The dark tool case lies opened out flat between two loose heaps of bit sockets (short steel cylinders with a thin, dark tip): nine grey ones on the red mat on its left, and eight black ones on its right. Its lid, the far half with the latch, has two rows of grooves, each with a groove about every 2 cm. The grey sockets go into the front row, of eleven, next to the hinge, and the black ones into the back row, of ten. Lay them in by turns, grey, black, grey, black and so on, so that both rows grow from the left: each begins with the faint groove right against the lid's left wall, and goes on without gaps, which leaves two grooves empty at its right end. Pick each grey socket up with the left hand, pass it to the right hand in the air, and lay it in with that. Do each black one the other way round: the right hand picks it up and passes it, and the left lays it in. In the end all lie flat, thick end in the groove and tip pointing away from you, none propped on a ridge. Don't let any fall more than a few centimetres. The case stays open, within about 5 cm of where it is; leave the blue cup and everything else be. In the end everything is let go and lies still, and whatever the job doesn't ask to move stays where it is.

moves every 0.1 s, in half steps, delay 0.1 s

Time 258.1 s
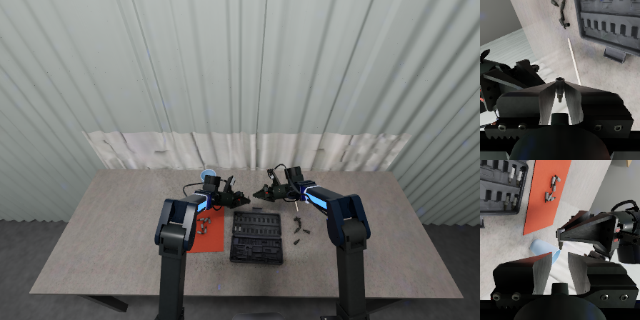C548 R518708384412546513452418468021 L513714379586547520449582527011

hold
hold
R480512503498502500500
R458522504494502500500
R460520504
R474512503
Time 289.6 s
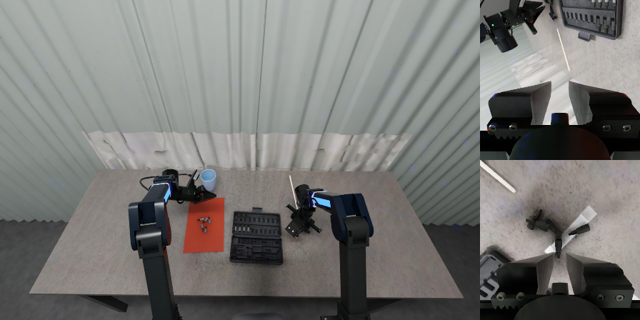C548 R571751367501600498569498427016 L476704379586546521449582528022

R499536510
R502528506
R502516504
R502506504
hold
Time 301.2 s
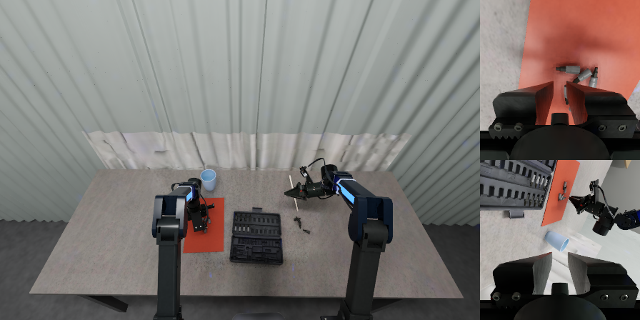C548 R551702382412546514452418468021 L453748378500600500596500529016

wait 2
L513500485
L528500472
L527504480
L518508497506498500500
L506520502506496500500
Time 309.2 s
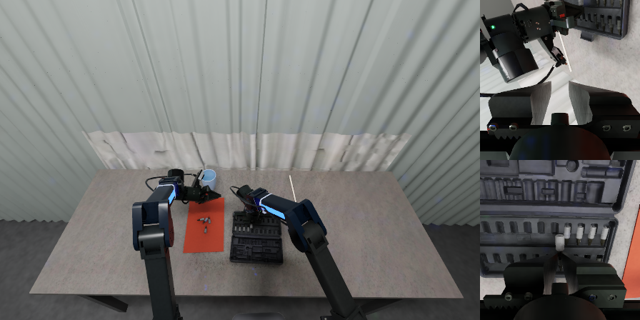C548 R516745371498599511400497502006 L481704380586547521449581529022

R510536505 L502502496
R506528502 L500502496
R508520500
R508512500
R508510500
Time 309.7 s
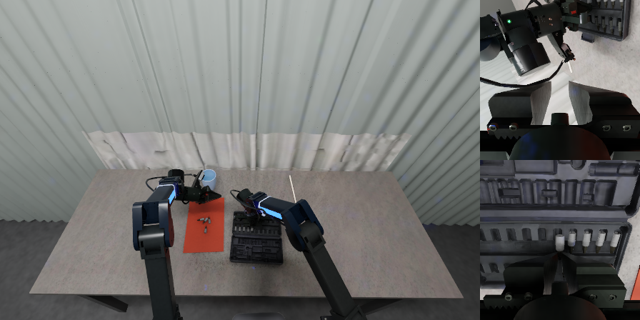C548 R517751371499599512400498504006 L481704379586547521449581528022

R508510498
R508508498
R508508498
R508508498
R508508498
R506506498
hold
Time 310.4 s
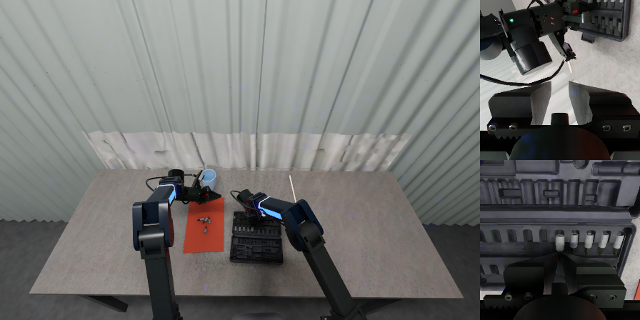C548 R518752371500599512400499504006 L481705379586547521449581528022

hold
hold
R500500500498500500514
R500498500500500500510
R500500498500500500506
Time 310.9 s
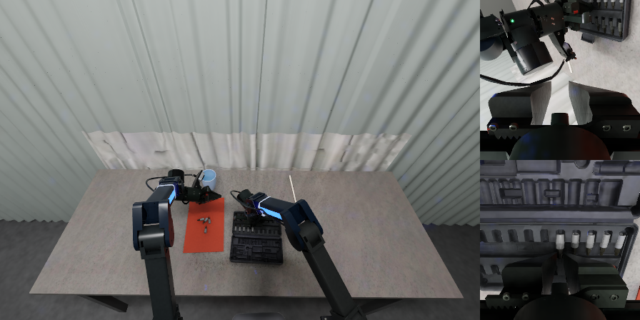C548 R518752371500599512400500504012 L481705379586547521449581528022

R500498498
R498474502
R498454502
R526440499498482500500
R554438495496462496500
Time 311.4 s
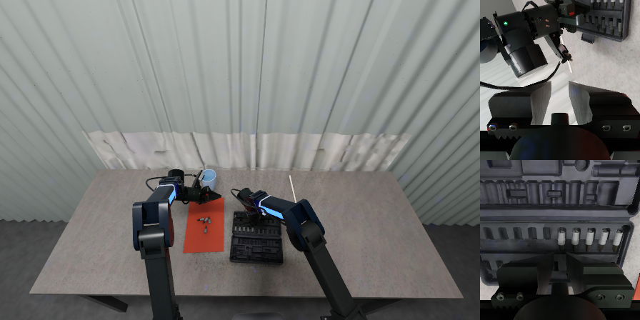C548 R519746371500599512400500502016 L481705379586547521449581528022

R603454490492440494500
R633470486490426491500
R645488486492418494500
R643496488492416496500
R637506488492414500500
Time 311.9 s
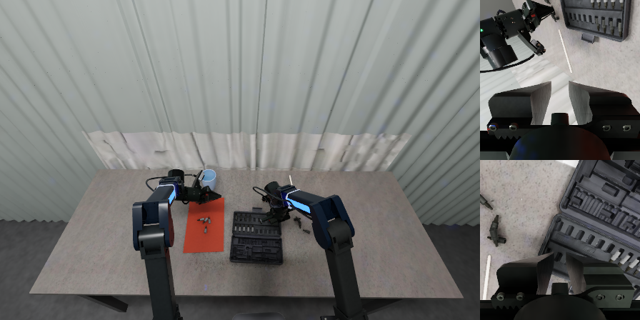C548 R552739368503600504412504452016 L481705379586547521449581528022

R637512488494412502500
R623522489494418502500
R609530492496424502500
R568536496498446504500
R540544496498466506500
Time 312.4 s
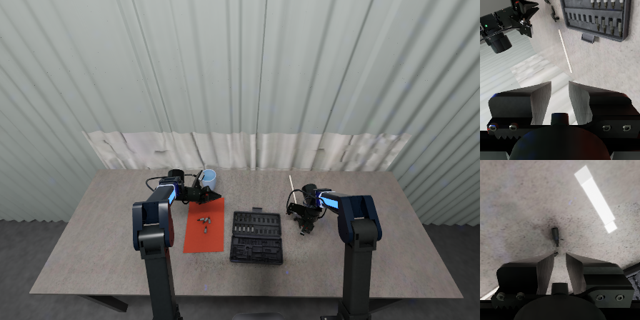C548 R580744366503600500447502416016 L481705379586547521449581528022

R510526499500482506500
R492510500500490506500
R490500501500496506500
R490500501500498506500
R490500499500498506500
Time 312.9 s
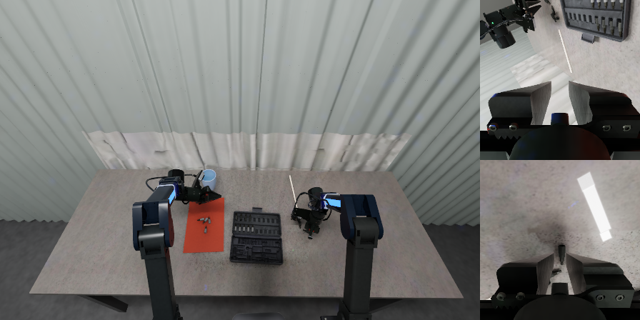C548 R585748365503600500456501410016 L481705379586547521449581528022

R490500499500498506500
R492500500
R494500500
hold
hold
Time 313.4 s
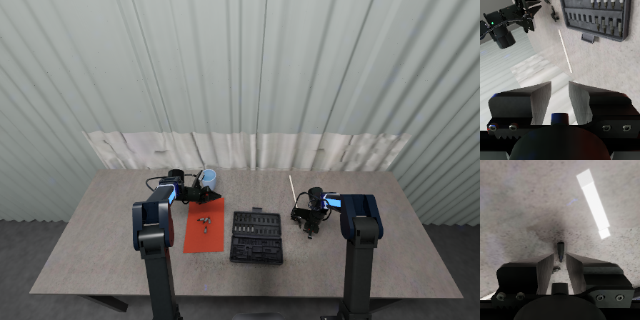C548 R584748366500600500456500410016 L481705379586547521449581528022

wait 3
R500522500
R498544500
R500544500
R500530502
R500512506
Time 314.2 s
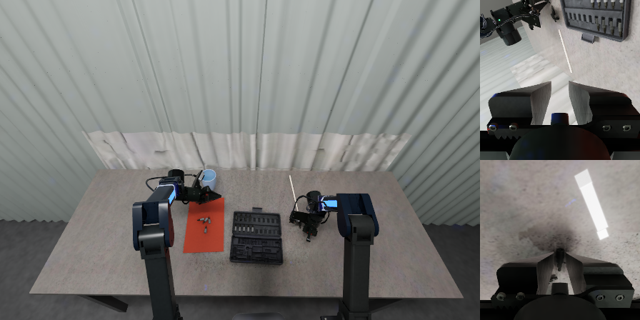C548 R583755365500600498457499410016 L481705379586547521449581528022

R500506504
R500502502
R500500502
R500500502502500500484
R502498502502500500484
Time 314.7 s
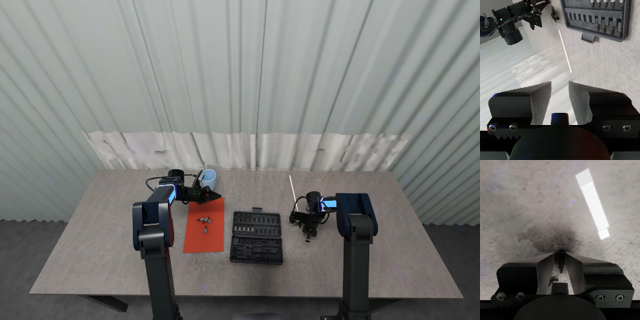C548 R583756365500600499457499410014 L481705379586547520449581528022

R500498500500500500489
R500498500500500500489
R500498500500500500489
hold
R500476500
R500456500
R482432505501510514490
